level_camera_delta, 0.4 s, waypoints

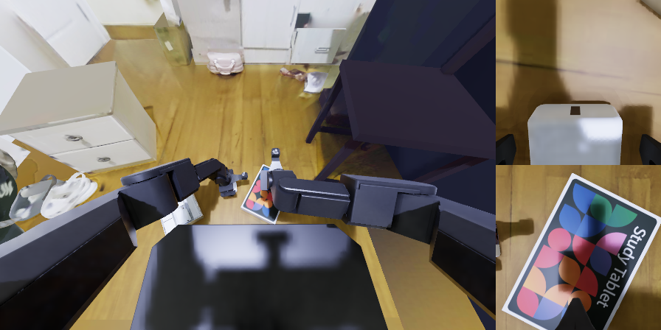R 91 553 255, -1 90 43, 100 1 1, 0. L -84 744 301, 21 98 1, 14 -2 -99, 81. Base. Camera 761, 0 86 50, 100 0 0

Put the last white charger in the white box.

R500500500500500500500 L500500502501500500457
